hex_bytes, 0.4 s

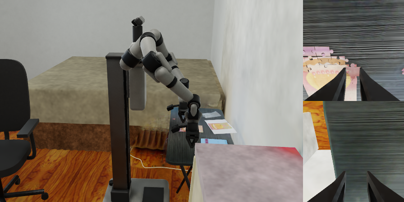R 212 741 1356, 1 100 0, 11 0 99, 28. L 212 788 1774, 2 100 -1, 13 0 99, 18. Base. Camera 822, 0 34 94, 100 0 0

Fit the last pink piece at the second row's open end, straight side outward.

800800800800800800B2E8017FD86C7FB8087F8E29800800800
